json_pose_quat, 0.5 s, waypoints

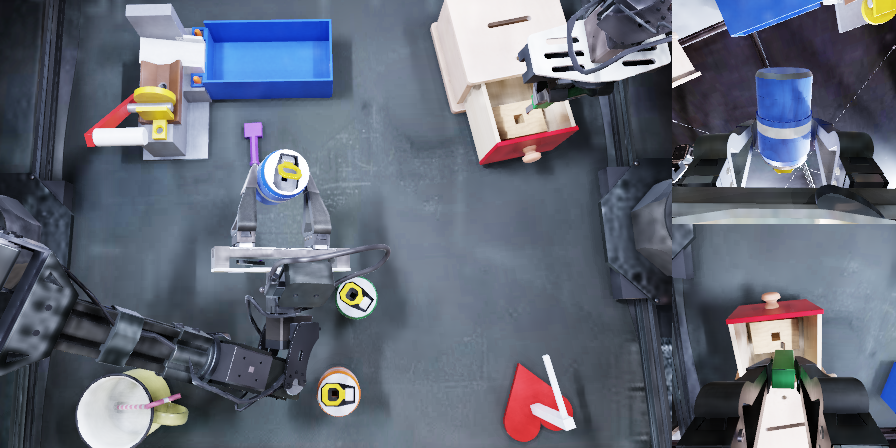R 149 -258 155, 4 11 -99, -10 99 10, 17. L 50 63 172, 100 -3 8, 0 94 33, 51. Camera -108 3 744, 18 0 -98, -2 -100 0
{"right": {"position": [0.149, -0.258, 0.155], "rotation": [0.021, -0.050, 0.997, 0.053], "gripper": 0.017}, "left": {"position": [0.050, 0.063, 0.172], "rotation": [0.725, 0.122, 0.669, 0.113], "gripper": 0.051}}

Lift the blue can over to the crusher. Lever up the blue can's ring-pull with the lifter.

{"right": {"position": [0.152, -0.261, 0.128], "rotation": [0.030, -0.082, 0.995, 0.042], "gripper": 0.000}, "left": {"gripper": 0.010}}
